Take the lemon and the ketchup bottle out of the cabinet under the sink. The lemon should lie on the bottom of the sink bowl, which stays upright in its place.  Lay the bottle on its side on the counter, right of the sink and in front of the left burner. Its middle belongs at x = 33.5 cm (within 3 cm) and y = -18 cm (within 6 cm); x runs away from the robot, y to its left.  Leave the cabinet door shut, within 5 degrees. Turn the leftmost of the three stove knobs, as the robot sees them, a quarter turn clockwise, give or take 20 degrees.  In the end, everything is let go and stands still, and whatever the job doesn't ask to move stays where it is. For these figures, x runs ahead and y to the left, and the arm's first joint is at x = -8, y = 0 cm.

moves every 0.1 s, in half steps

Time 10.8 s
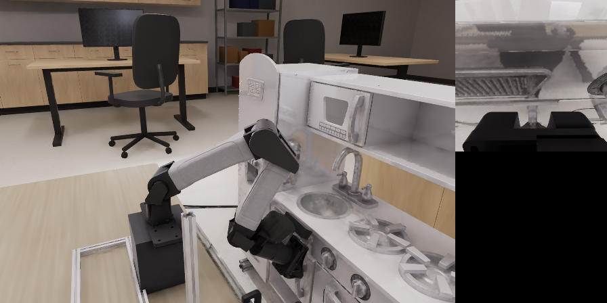C521 R552666426577556531537500407010

R433502487493530523491
R426502487492532526491
R422502492494534525491
R418502497494534525491
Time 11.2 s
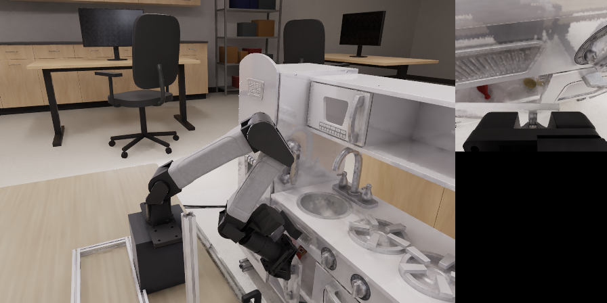C521 R542666424574565516521500402010

R414502502496534524491
R409502509498534520491
R412502514500530519491
R418502520499526517491
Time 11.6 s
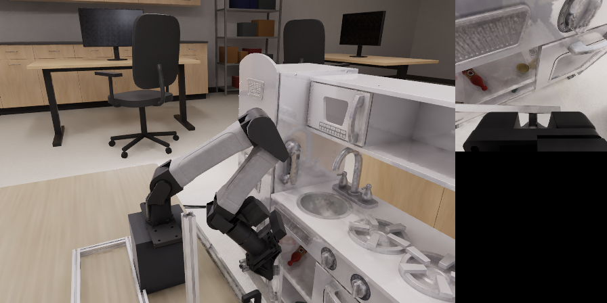C521 R530666424570572500500500400010

R434502522501520513491
R440502525501516513491
R457502522502504511517
R472502520503496508517
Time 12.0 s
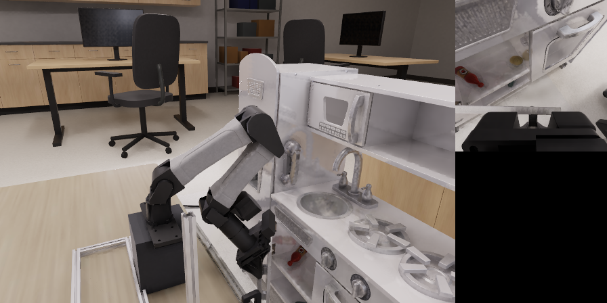C521 R523667426566574492489499401020

R481500519503492505516
R486498508502496503500
R486498504
R487498506
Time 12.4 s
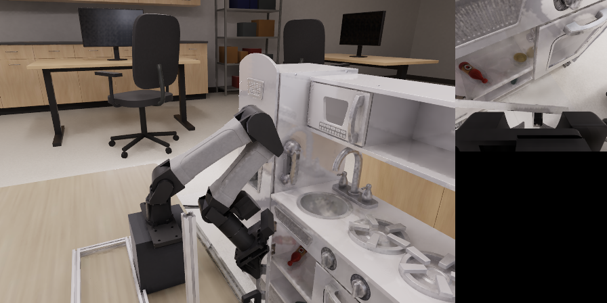C521 R522667427566575494491499400027

R490498504
R496482500
R497466499
R506444501502500499500
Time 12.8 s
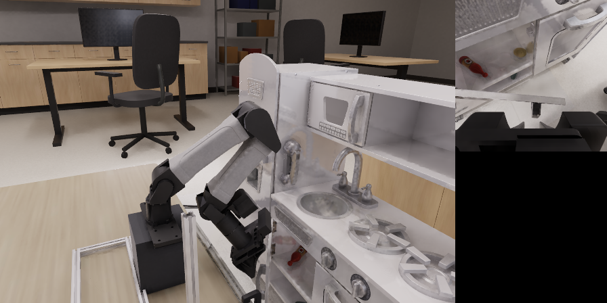C521 R519665427562578494492499400027

R515432502
R521428503503500493500
R515432502502500496500
R514434500
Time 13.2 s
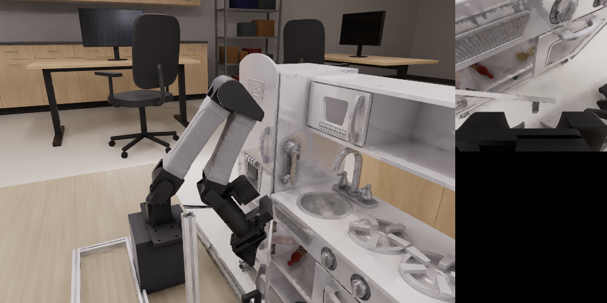C521 R518655428560580495493499400027

R516434499503502493500
R545442493503500493495
R571450489501498494495
R600464487501496494492
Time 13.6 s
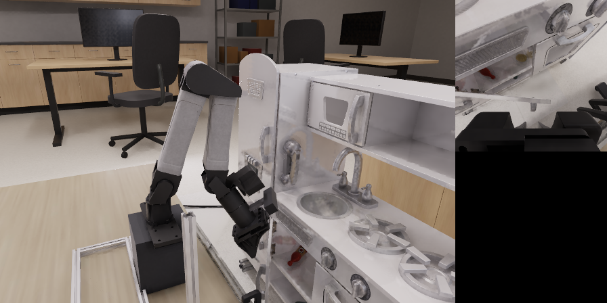C521 R521649427557582495493499400018

R620470489501494490495
R613476489501492490500
R592508485499492494496
R577538483497492499493
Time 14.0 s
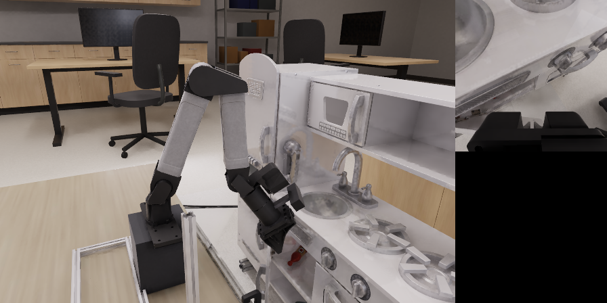C521 R537647426560580497495500400006

R550538486498494501500
R535542488
R528550492
R513558494499498498493
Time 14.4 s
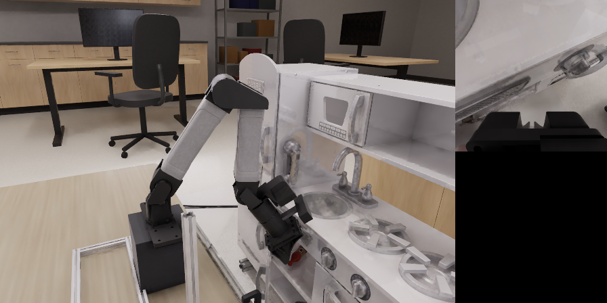C521 R541656425560580499497501400004

R498554497498500501493
R482528509497496499500
R463512520498494497500
R436506530497490499500
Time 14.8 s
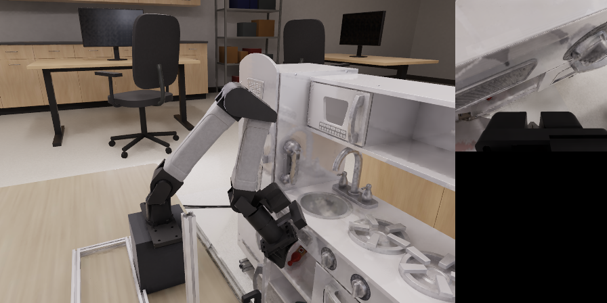C521 R538659428562578501501501400000

R417510533498488504500
R416510528497490507500
R426510532498492504500
R429508537497492502500
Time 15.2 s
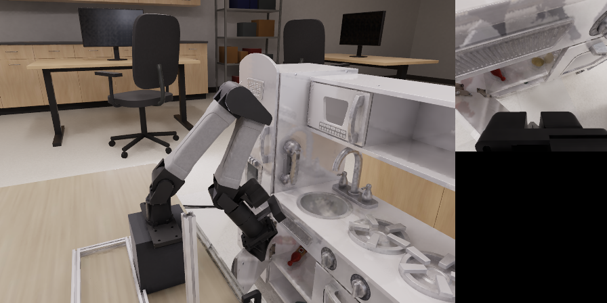C521 R525660435561579508511501401000

R432508538497492502500
R436508542498492504500
R444506546497494502500
R452504548497496499500
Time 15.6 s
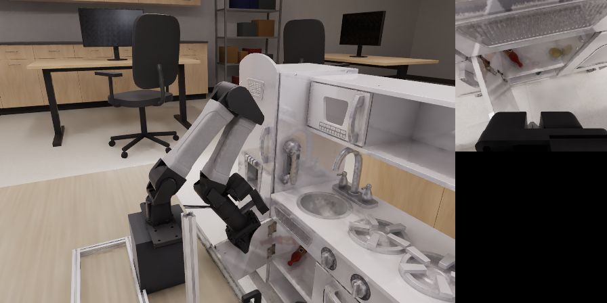C521 R514660445558580514523501403000

R475502527
R485502521501506497500
R489502521499506498500
R486502527499502498500
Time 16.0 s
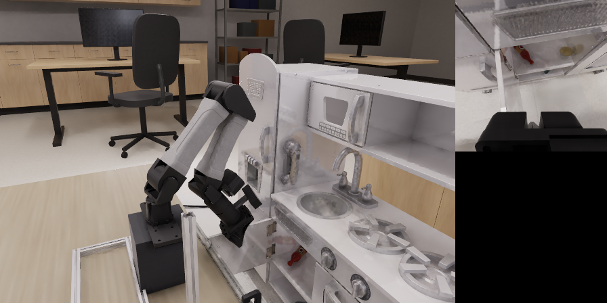C521 R509661451558580517526502403000

R489500523499502498500
R496498517
R503496517500504496500
R509494518500504493500
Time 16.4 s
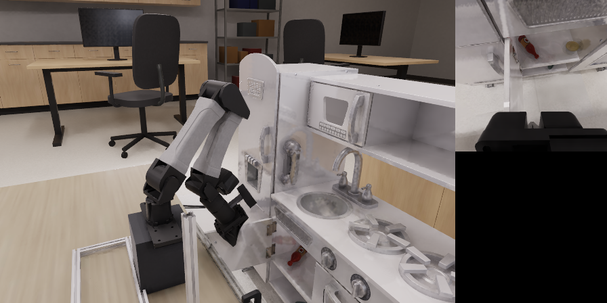C521 R505662454555582517528501404000

R514492522500504493500
R516492523502504492500
R519490526505504492500
R523488526505504492500
